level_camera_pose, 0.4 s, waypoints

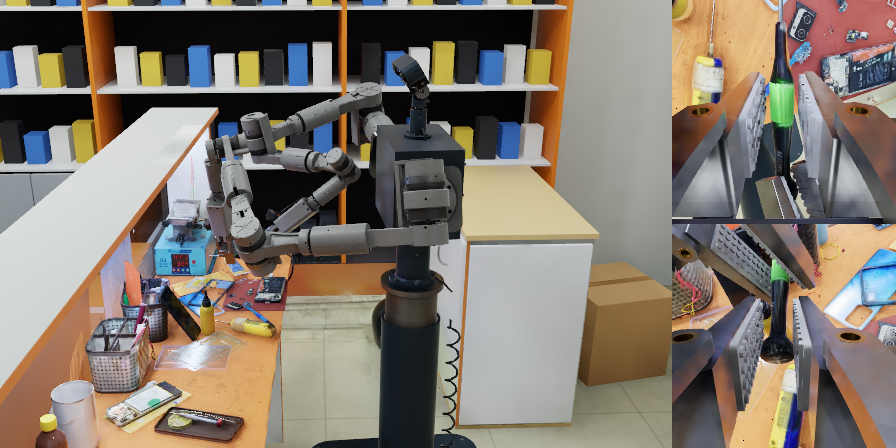R -216 717 1765, -78 62 -4, 16 27 95, 15. L -265 730 1769, 6 94 34, 15 -34 93, 17. Base. Camera 929, 0 34 94, 100 0 0
R446679691422562496516527595015 L434682692506594534515466593017 B500500500

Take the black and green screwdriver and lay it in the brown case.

R446679691422562496516526595009 L434682692506594534516465592005
